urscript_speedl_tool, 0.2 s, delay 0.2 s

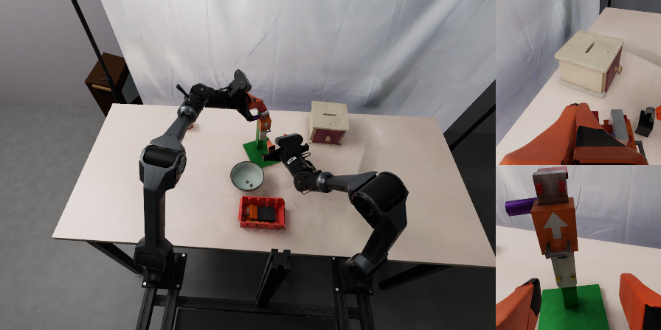R 121 766 601, -31 30 90, 95 4 31, 62. L 52 679 698, 85 42 33, 36 1 -93, 0. Camera 943, 2 84 54, 100 -2 0

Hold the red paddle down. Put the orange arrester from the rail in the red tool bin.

speedl(in_tool([0.027, -0.013, 0.009, 0.05, 0.03, -0.03]), a=5) # right
rq_move(93) # right
speedl(in_tool([-0.002, 0.001, -0.001, 0.00, 0.00, 0.00]), a=5) # left
rq_move(255) # left
